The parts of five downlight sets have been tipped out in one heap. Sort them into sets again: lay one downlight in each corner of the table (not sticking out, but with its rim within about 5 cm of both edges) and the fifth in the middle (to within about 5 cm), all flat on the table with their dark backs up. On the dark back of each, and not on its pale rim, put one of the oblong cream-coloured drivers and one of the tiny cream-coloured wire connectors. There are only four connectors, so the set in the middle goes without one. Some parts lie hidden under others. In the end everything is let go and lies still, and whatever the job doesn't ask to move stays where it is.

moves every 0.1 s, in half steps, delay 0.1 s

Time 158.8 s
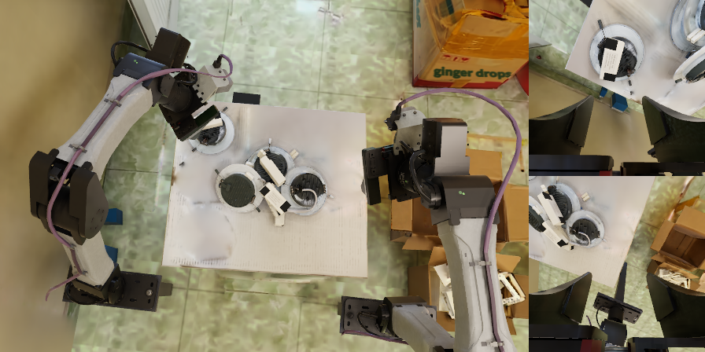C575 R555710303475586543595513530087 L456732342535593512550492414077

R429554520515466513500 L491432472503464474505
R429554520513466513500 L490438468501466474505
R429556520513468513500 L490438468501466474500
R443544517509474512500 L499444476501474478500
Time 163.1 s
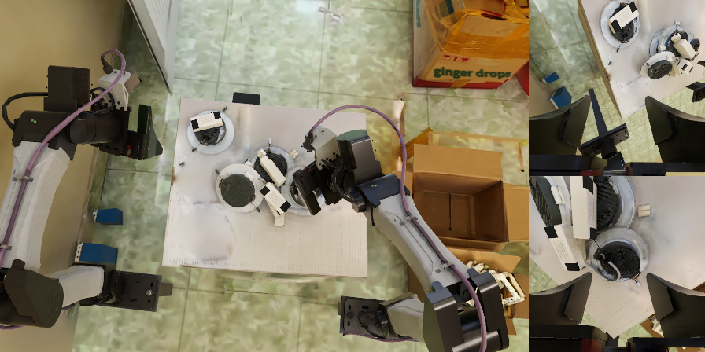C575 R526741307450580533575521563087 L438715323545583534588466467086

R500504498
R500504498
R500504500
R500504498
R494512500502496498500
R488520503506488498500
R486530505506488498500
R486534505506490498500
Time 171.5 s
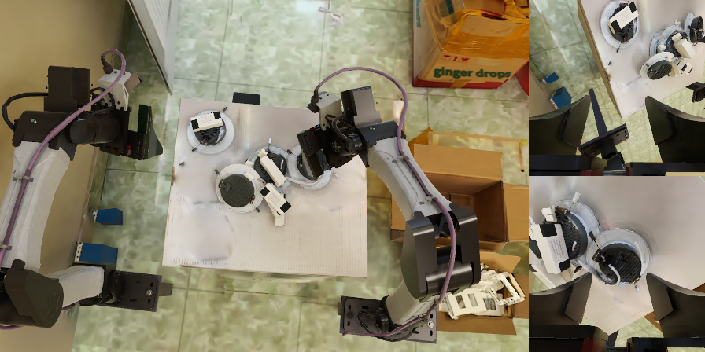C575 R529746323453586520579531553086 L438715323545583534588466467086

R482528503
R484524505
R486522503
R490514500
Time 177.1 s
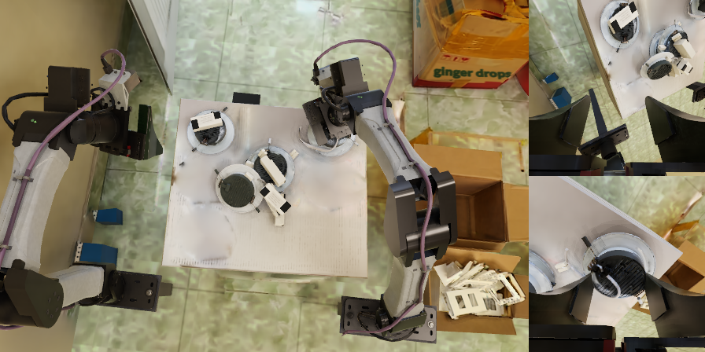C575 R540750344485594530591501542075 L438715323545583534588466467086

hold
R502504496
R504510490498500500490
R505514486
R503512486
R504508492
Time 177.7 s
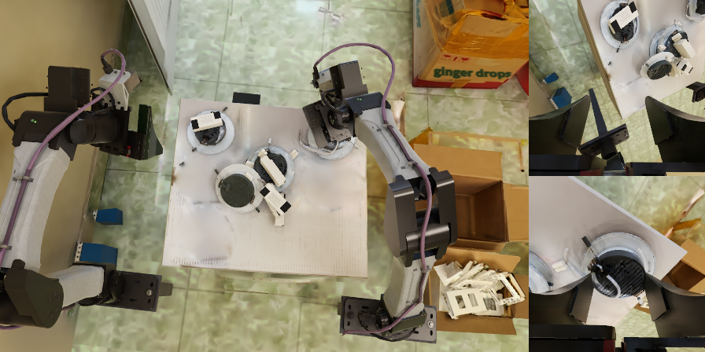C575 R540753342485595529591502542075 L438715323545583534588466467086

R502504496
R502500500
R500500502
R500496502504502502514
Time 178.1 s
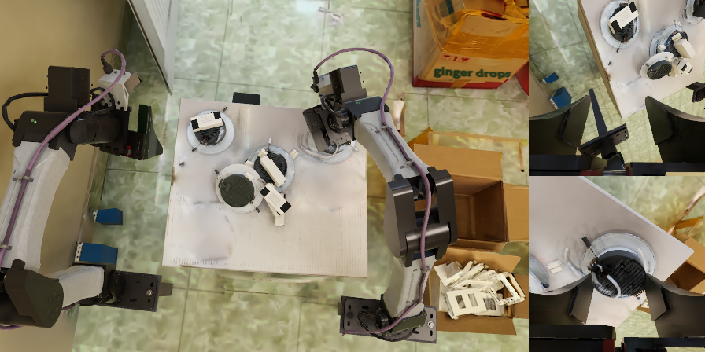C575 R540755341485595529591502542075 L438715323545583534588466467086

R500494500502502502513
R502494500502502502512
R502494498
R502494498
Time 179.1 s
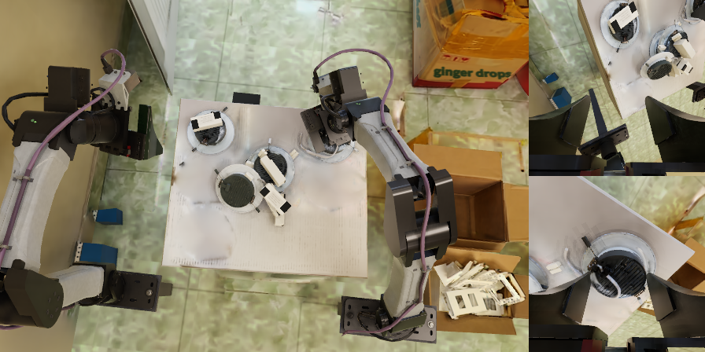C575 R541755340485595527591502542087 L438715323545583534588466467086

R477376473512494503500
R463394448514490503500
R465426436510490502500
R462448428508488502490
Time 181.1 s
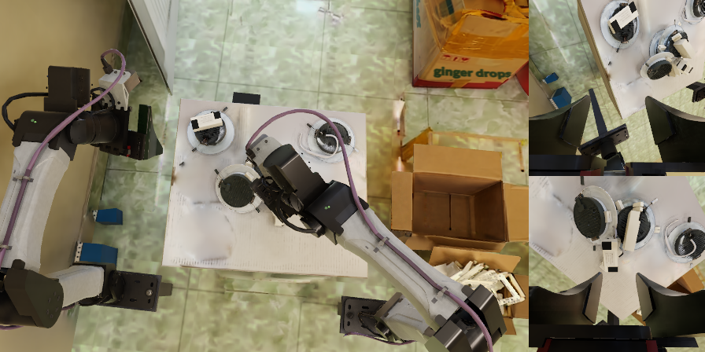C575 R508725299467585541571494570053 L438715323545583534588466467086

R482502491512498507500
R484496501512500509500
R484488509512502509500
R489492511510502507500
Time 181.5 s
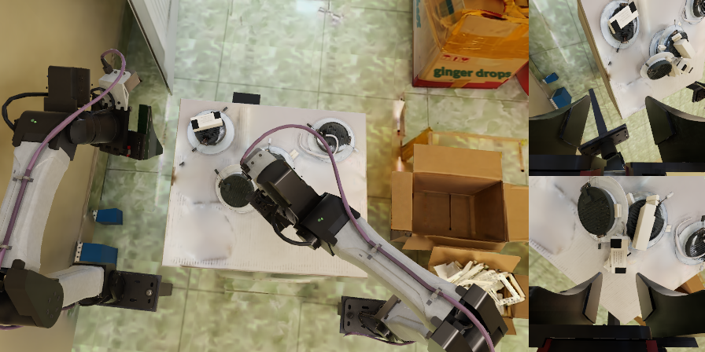C575 R506729297466584542570493571053 L438715323545583534588466467086

R488494509508502508500
R490496508508502506500
R492502508506502504500
R493504510504502504500
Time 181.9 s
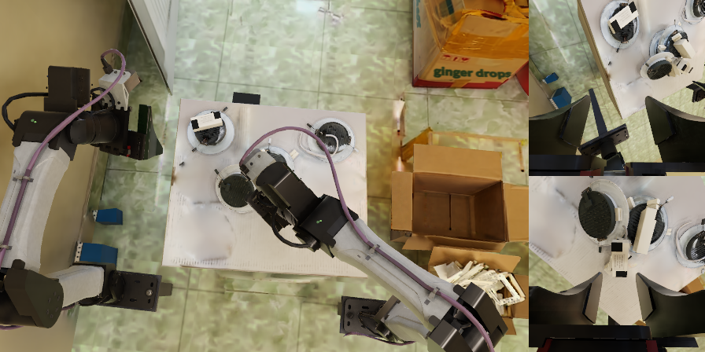C575 R505730297465583543570492571053 L438715323545583534588466467086

R493504510
R495504510
R496502506
R498498506
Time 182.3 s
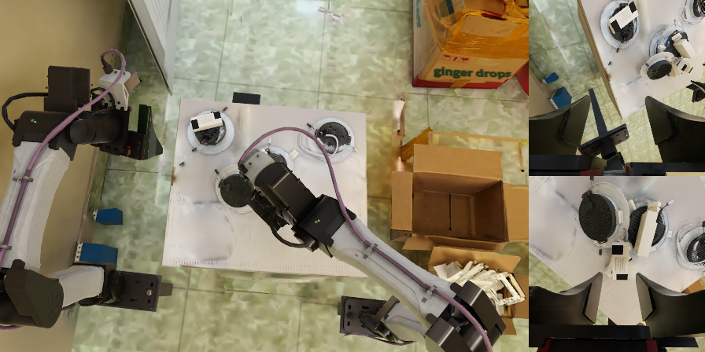C575 R505731298465583543570492571053 L438715323545583534588466467086

R498498506
R500498506
R500498504
R500498504
R500498504
R498498506
R498498506
R500498504
R500498504
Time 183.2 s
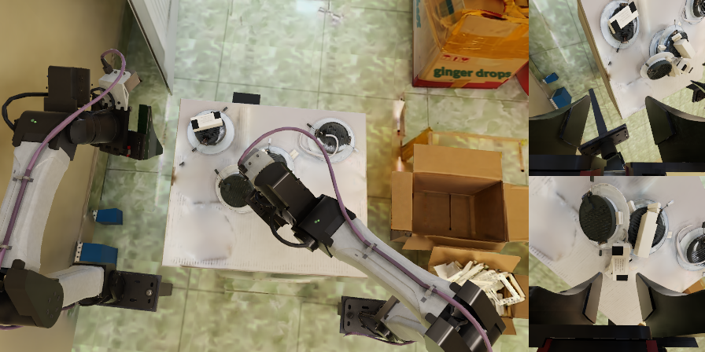C575 R504731298464583544570492571053 L438715323545583534588466467086

R500498504
R500498504
R500498504
R500498504
R500498504
R500498504
R500498504
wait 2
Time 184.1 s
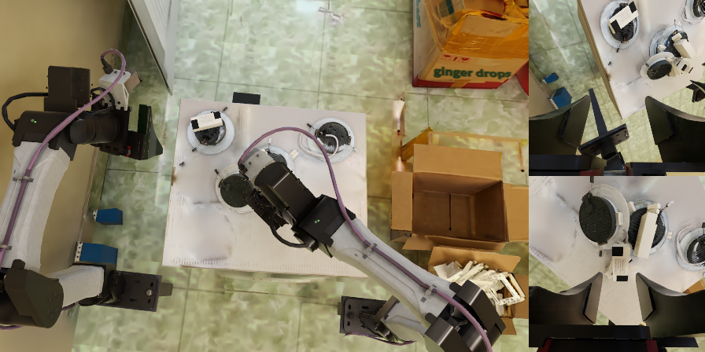C575 R504731298464582544570492571053 L438715323545583534588466467086

hold
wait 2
R502508506
R503516512
R503526514
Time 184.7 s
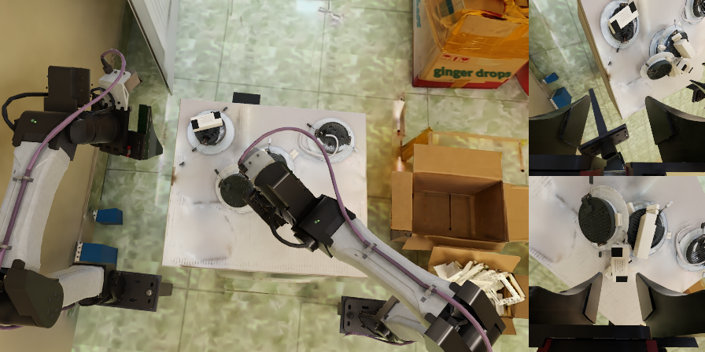C575 R504732298464582545570492571053 L438715323545583534588466467086

R501532516
R499534516
R495530514
R493522512
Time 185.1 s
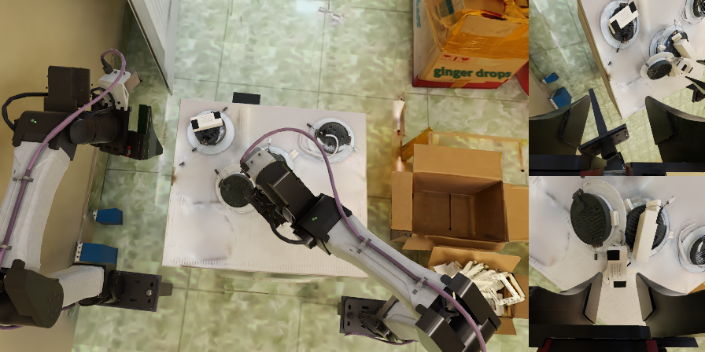C575 R505737300466583545572492569053 L438715323545583534588466467086

R493518510
R492512508
R494508506
R496506504500494498460
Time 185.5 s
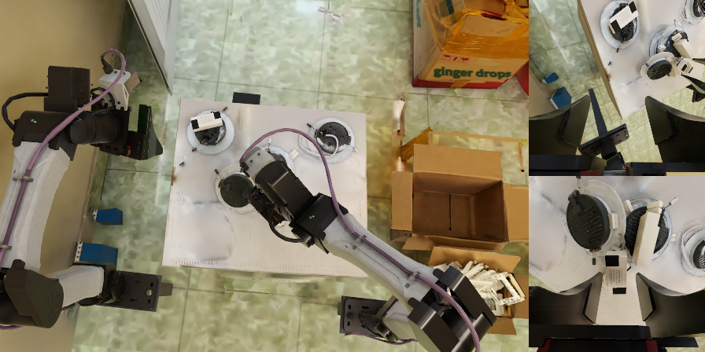C575 R504739301465582546572492569053 L438715323545583534588466467086

R498504502500494498460
R498504502500494498464
R500504502500494498472
R500504502500494498472
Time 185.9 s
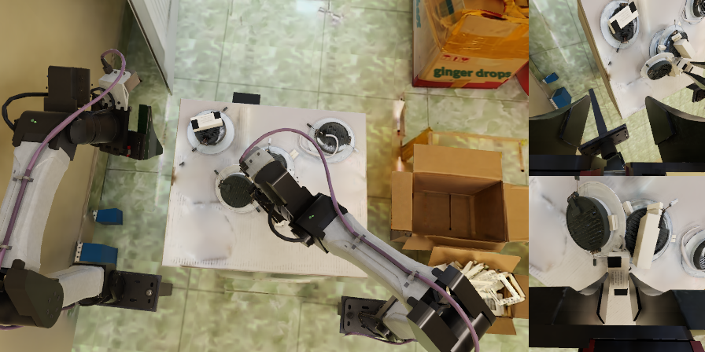C575 R504739301465582546572492569030 L438715323545583534588466467086

R500504502500494498472
R500478500500494498490
R502450496
R510418500500490500490
R514390503500488502490
R531396524494482500490
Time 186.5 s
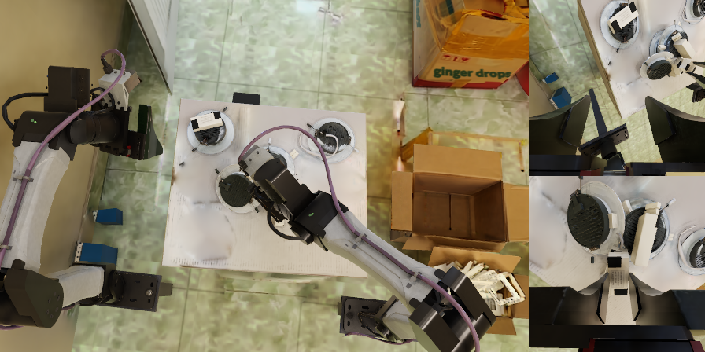C575 R506734302467583545571491570030 L438715323545583534588466467086

R544418538486476497490
R539454524484478493490
R539492520480474491490
R539516518478472491490
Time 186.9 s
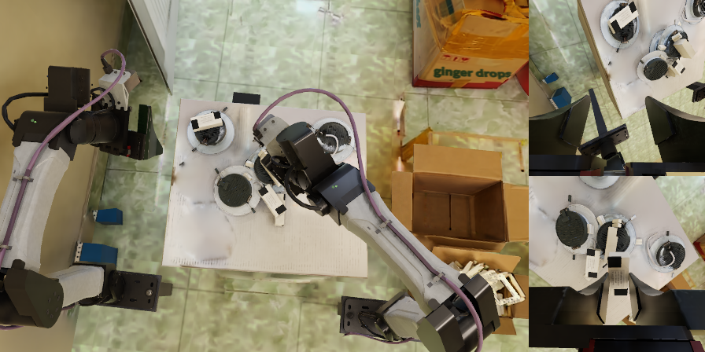C575 R513723312466584543569491572030 L438715323545583534588466467086

R542516532480470495490
R529500527488478499490
R523494529490476500490
R524496535490474500490
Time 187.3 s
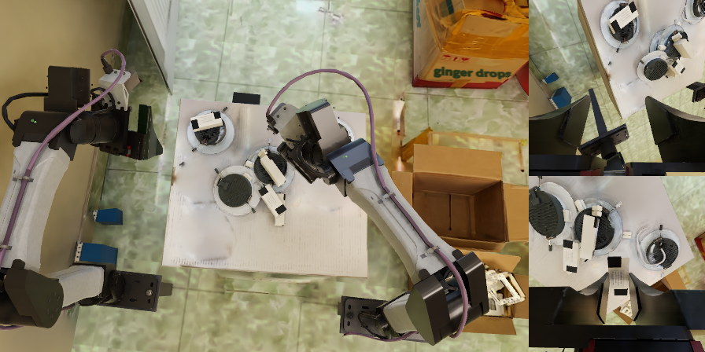C575 R521728319469588535564493576030 L438715323545583534588466467086

R530502549488474501490
R530504535488480501490
R530504531488478501490
R528504533486474503490
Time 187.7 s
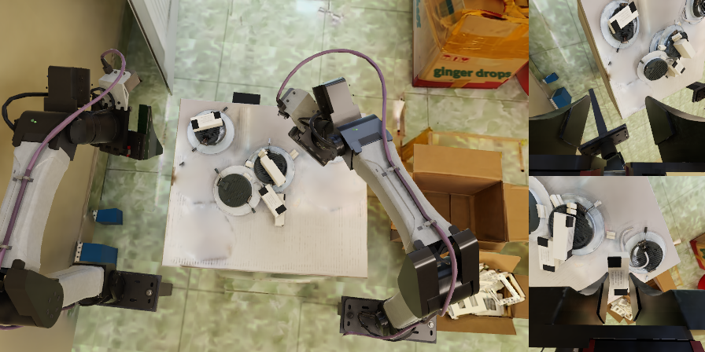C575 R529730328469590530560494580030 L438715323545583534588466467086

R532504546486474503490
R528504531488478503490
R529508525486480503490
R529508525484476503490
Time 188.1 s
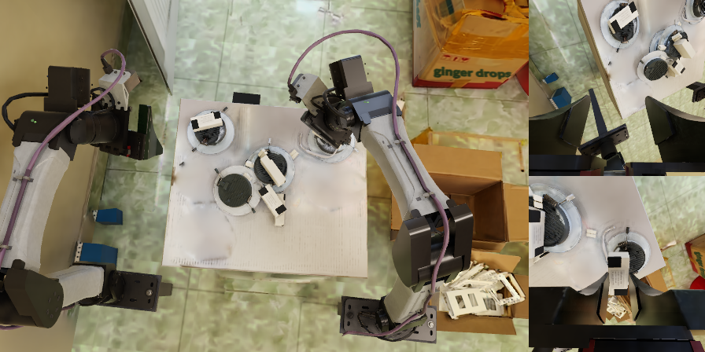C575 R536733337470592526555495583030 L438715323545583534588466467086

R530510539484476503490
R521508521486480503490
R518516507484484503490
R510518498484484505490
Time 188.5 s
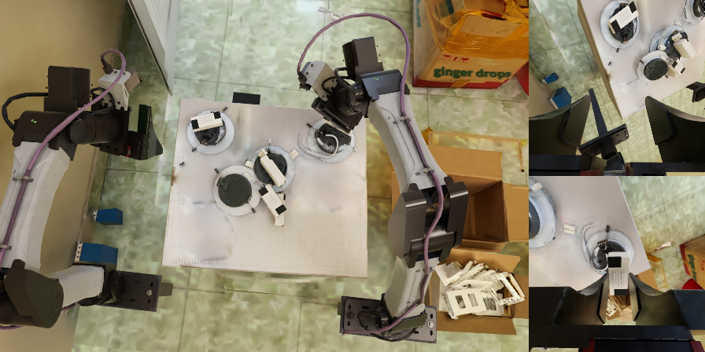C575 R542736345470593521550496587030 L438715323545583534588466467086

R504520504486484505490
R500516498488486507490
R496514492490490506490
R491512488492494506490
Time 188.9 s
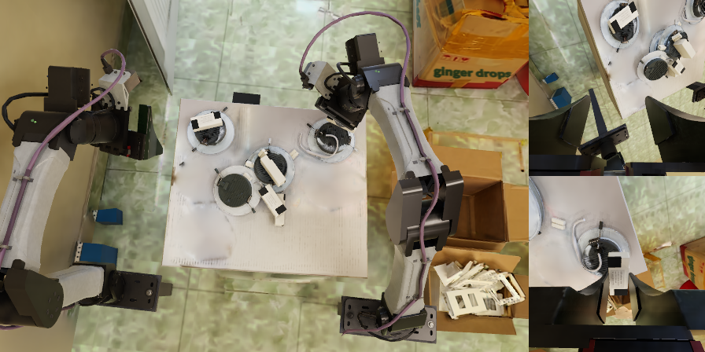C575 R544740348471594518546497589030 L438715323545583534588466467086

R485512489494494506490
R485520487492494506490
R485524487492496506490
R487522489492496506490
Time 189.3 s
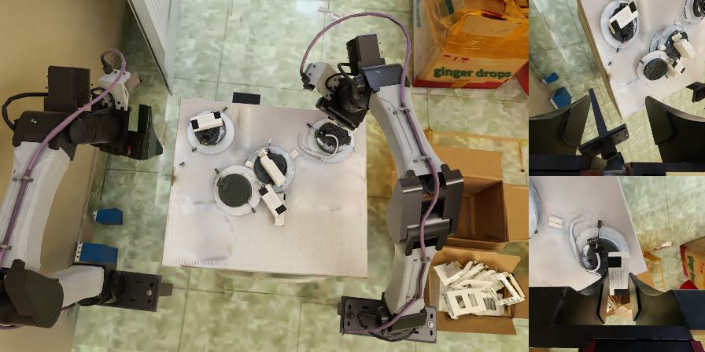C575 R544741348471594518546497589030 L438715323545583534588466467086

R485524487492496504490
R483526487492498502490
R485522485492498502490
R485518485492498502490
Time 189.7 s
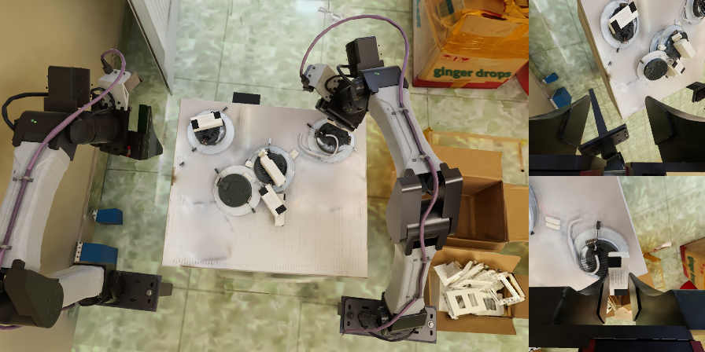C575 R544743348471594519546497589030 L438715323545583534588466467086

R485514485492498502490
R485512485492498502490
R485512485492498502490
R487512483490498500490
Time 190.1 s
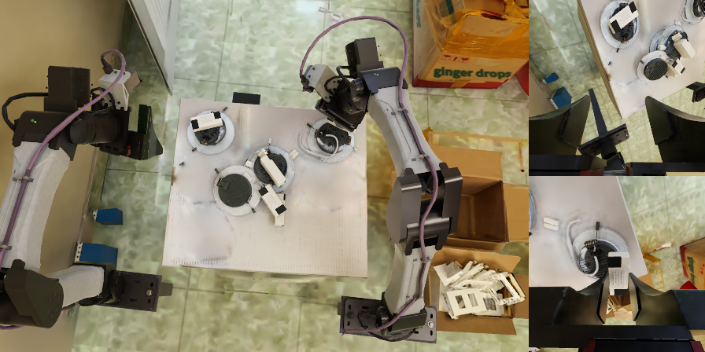C575 R544743348471594519546496589030 L438715323545583534588466467086

R487512483490498500490
R487510483490498500490
R487510483490498502490
R487510483490498502490
R487510483490498502490
R487510483490498502490
R487510483490498502490
R487508485492498502490
R489502487494498502490
R493498488
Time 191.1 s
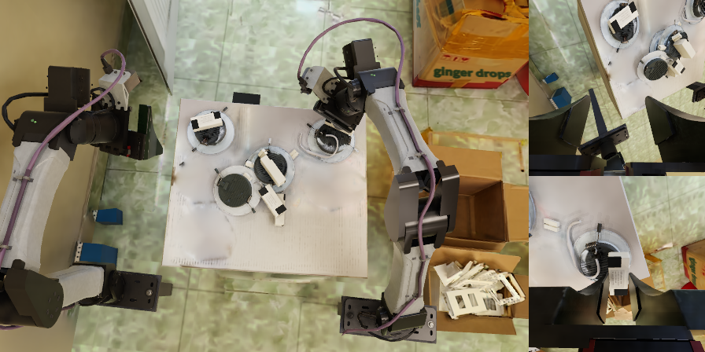C575 R543745348471594517545497589030 L438715323545583534588466467086

R496498490
R496498490
R496498490
R496496490
R496498490
R498498490
R496496492
R496496492
R496498492
R493498488
R491500484496502504490
R487498483496502506490
R485494485498502508490
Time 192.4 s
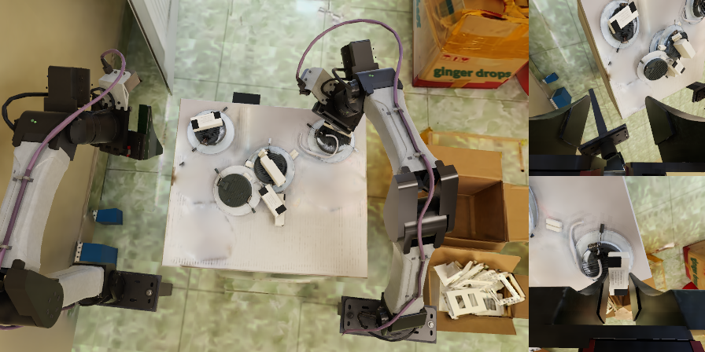C575 R542746346471595515545499589030 L438715323545583534588466467086

R486490495500502506490
R488486503504500506490
R490484506504500506490
R492484506506500506490
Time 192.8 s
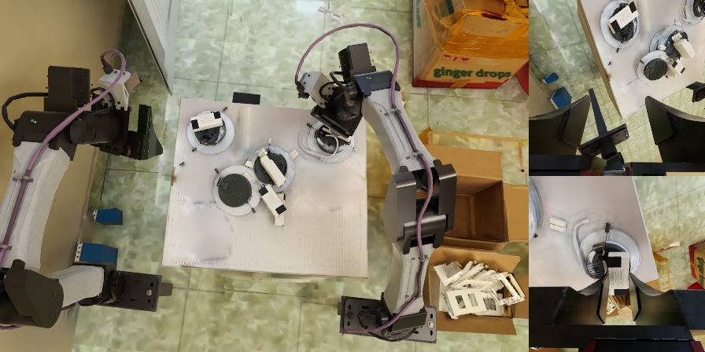C575 R542747345471595514546501589030 L438715323545583534588466467086

R492484506506500506490
R492484506506500506490
R492484506504500506490
R492484506504500506490
R492484504504500504490
R494484504504500504490
R494484504504500504490
R494484506504500504490
R492484504504500504490
R494484506504500504490
R494484504504500504490
R494484506504498504490
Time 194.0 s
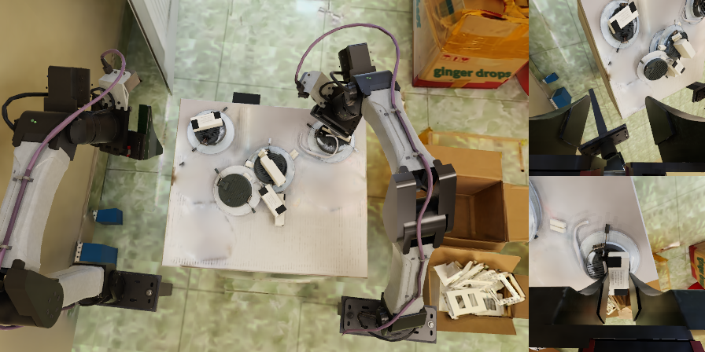C575 R542747345471595514546501589030 L438715323545583534588466467086

R494484506504498504490
R494484506504498504490
R494484506504498504490
R492484506504498504490
R494484506504498504490
R494484506
R496484506
R496484506
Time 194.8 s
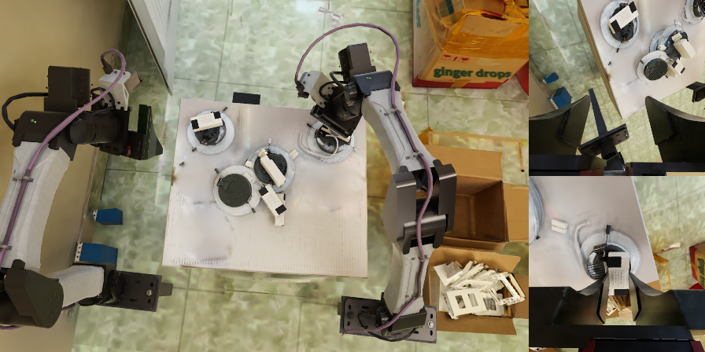C575 R541747345470594514546502589030 L438715323545583534588466467086

R496484506
R496484506
R496486506
R498488506
R498492506
R498496506
R498500506
R498500506
R498502504
R498502502504500502515
R498502502504500502515
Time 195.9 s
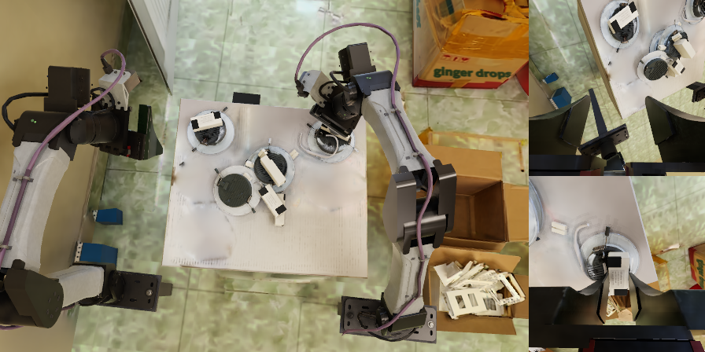C575 R541747346469594515546501589030 L438715323545583534588466467086

R500502500502500502514
hold
R502502496
R502502496
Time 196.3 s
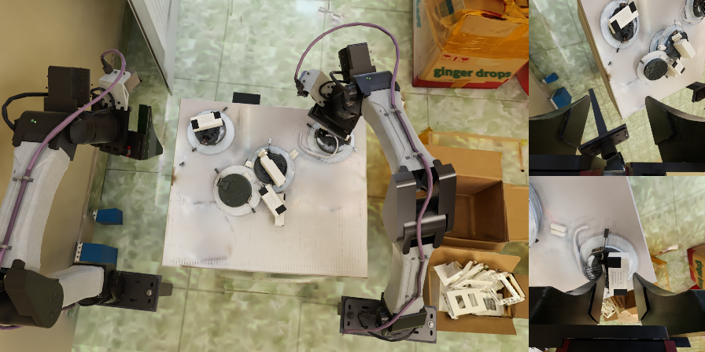C575 R540747346469594516546500589043 L438715323545583534588466467086

R502502496
R502478494
R504456490498500500500
R499430488500500500512
R496404490504502500512
R471390479506510500509
R444384465506518502500
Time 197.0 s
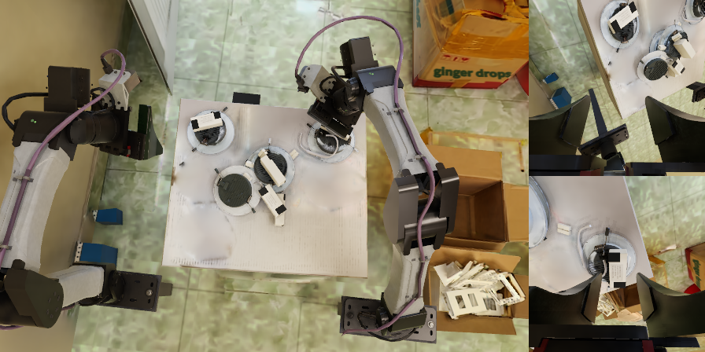C575 R539738347468593518547499588056 L438715323545583534588466467086

R426408456504524500495
R424436458502528498494
R434460465500534496500
R442470469498536494492
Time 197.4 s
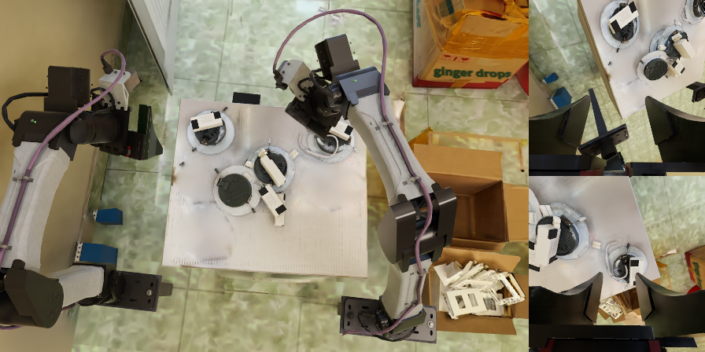C575 R523727340466592520552500586051 L438715323545583534588466467086

R446468469500538494492
R444460469502538494495
R442464469502540492492
R440468471502540492492
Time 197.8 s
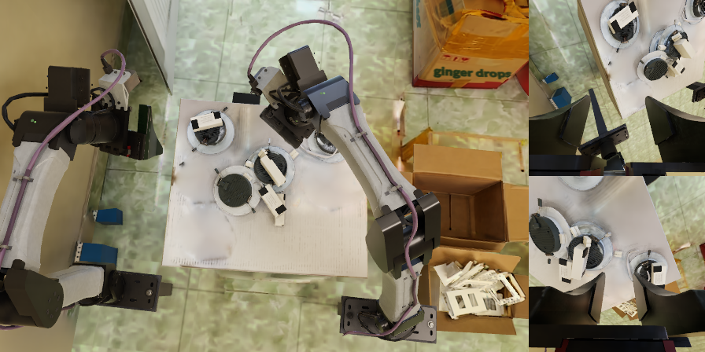C575 R510726333469593521562503579041 L438715323545583534588466467086

R449480475500538492495
R455504484500536492500
R466524496500534490500
R472538505500530490500
